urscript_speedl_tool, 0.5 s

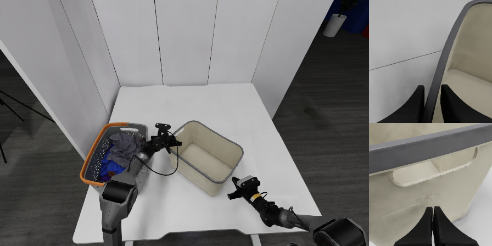R 244 828 396, -37 43 82, 91 0 41, 0. L -66 779 612, 35 62 70, 93 -14 -34, 16. Camera 968, 0 73 68, 100 0 0

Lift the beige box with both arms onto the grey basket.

speedl(in_tool([0.002, 0.000, 0.000, 0.00, -0.01, 0.00]), a=5) # right
rq_move(255) # right
speedl(in_tool([0.004, -0.001, -0.001, 0.00, 0.02, 0.00]), a=5) # left
rq_move(255) # left
